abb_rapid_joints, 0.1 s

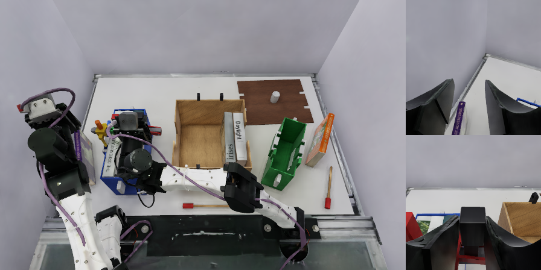R joints 79 136 121 51 78 -35, 275 204 318, 99 -2 12, -2 -100 1, 26. L joints 24 39 52 -8 0 0, 261 423 381, 91 41 8, 41 -91 0, 41. Camera -162 15 944, 51 -1 -86, -1 -100 0
T_ROB_R: MoveAbsJ [79.2,136.1,120.9,50.6,77.7,-35.0], vmax, fine, tool0;
T_ROB_R: g_MoveTo 25.9;
T_ROB_L: MoveAbsJ [23.8,39.2,52.4,-8.4,-0.3,-0.3], vmax, fine, tool0;
T_ROB_L: g_MoveTo 40.6;

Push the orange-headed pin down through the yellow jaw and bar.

T_ROB_R: MoveAbsJ [79.2,136.2,121.4,49.0,76.5,-34.9], vmax, fine, tool0;
T_ROB_R: g_MoveTo 0.0;
T_ROB_L: MoveAbsJ [24.6,39.2,52.2,-8.7,1.0,-0.2], vmax, fine, tool0;
T_ROB_L: g_MoveTo 41.0;
